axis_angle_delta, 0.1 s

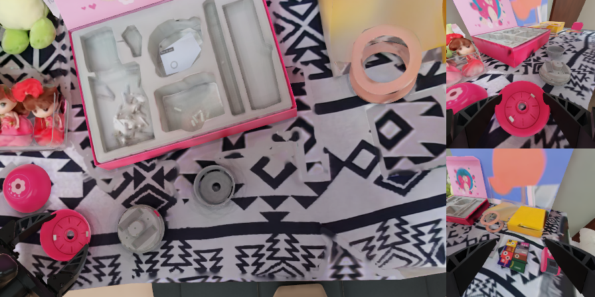R 262 -403 208, 75 33 -57, 39 -92 -2, 89. L 189 347 25, 61 -59 -53, -69 -72 0, 81. Camera 147 -18 904, 17 12 -98, -8 -99 -13

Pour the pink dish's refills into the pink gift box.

left position: 0.0 0.0 0.4; gripper: 4.1
